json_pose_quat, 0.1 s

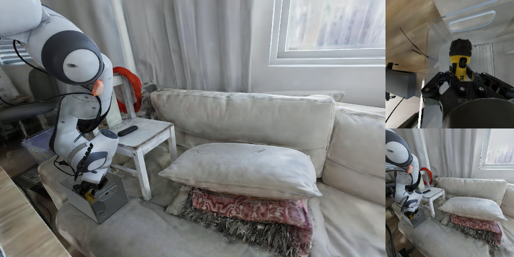R 327 307 43, -35 38 -86, 93 5 -36, 46. Camera 137 -480 655, 69 57 -45, 60 -80 -8
{"arm": {"position": [0.327, 0.307, 0.043], "rotation": [0.269, -0.690, -0.672, -0.007], "gripper": 0.046}}

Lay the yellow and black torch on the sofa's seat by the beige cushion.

{"arm": {"position": [0.337, 0.304, 0.078], "rotation": [0.229, -0.688, -0.687, -0.049], "gripper": 0.005}}
